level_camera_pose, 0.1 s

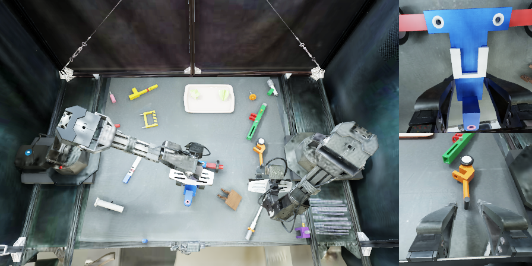R 264 933 278, 2 51 86, 100 -1 -2, 30. L -16 942 214, 0 100 1, 99 0 -15, 44. Camera 974, 1 91 42, 100 -2 0
R566733320502551586600499498030 L496736304500600501599500485044

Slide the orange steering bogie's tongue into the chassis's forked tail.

R566735322503550586600499498029 L496736304500600501599500485000
